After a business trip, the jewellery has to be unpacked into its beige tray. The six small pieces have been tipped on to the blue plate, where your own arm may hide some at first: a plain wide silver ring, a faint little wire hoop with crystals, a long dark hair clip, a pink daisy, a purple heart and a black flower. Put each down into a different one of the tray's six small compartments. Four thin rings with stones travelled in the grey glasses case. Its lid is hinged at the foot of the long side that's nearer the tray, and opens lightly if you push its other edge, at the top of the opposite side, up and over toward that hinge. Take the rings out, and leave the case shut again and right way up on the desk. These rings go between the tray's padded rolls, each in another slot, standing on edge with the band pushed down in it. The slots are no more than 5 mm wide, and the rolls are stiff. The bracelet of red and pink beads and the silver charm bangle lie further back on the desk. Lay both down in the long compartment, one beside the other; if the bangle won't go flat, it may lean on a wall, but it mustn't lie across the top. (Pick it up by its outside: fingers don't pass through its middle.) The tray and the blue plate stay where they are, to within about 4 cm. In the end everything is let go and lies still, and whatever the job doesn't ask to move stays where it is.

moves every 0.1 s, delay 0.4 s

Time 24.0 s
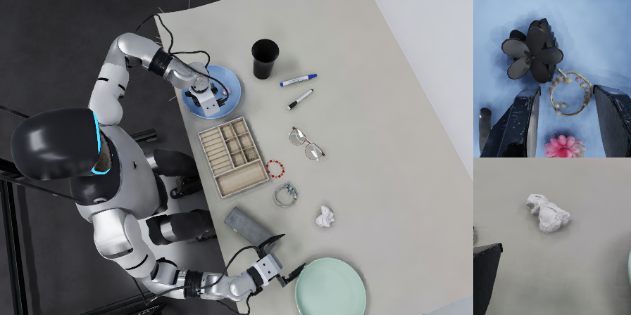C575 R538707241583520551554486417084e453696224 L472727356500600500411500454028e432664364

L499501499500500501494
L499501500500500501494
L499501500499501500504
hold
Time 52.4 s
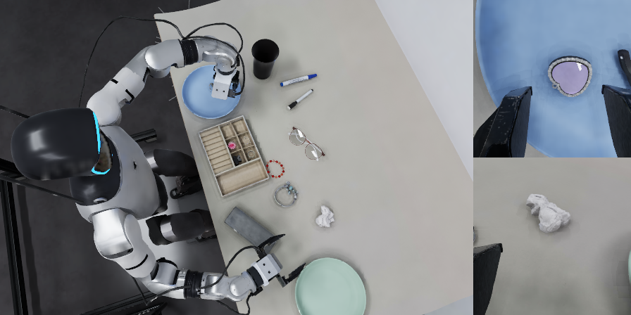C575 R538707241583520551554486417084e453696224 L491722366499600498402500522040e449665356

L498506503
L498504503
L498503503502500501494
L498502502502500501494
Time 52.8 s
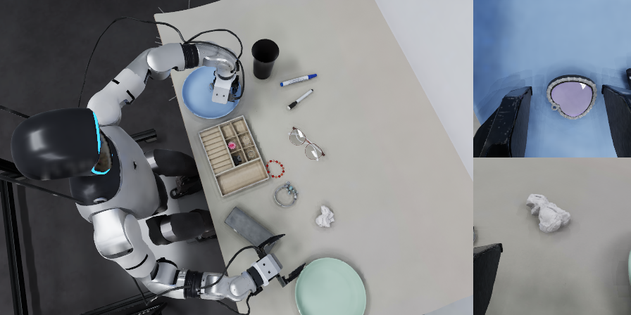C575 R538707241583520551554486417084e453696224 L491726365499600498402500522040e449667355

L498502502502500501487
L497502502501501501487
L498502503501501501487
L498501503501500501487
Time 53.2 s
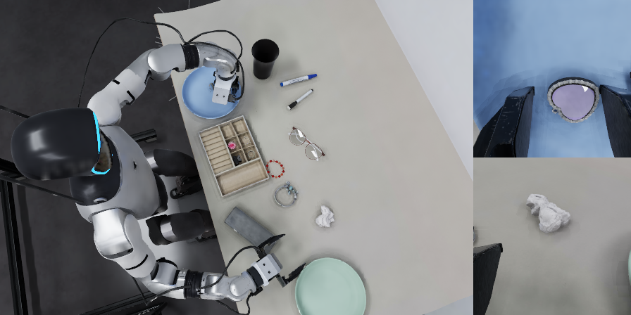C575 R538707241583520551554486417084e453696224 L491726365500600498402500521035e450667355

L498501502501500501494
L498501501501500501494
L498501501501500501494
L499501501500500500504
